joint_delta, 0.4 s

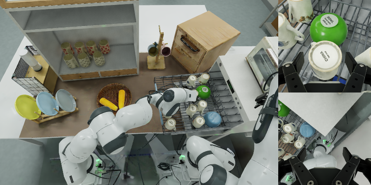R joints -34 -46 -10 -115 -9 69 4, 137 -585 431, -1 0 -100, -73 -68 1, 88. L joints -70 34 3 -91 -17 176 14, 398 -396 159, 35 -69 -64, -89 -45 0, 76. Camera -89 18 1090, 49 -2 -87, -5 -100 0

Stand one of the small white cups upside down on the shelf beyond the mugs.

R500500500500500500500501 L510495488494499501509459
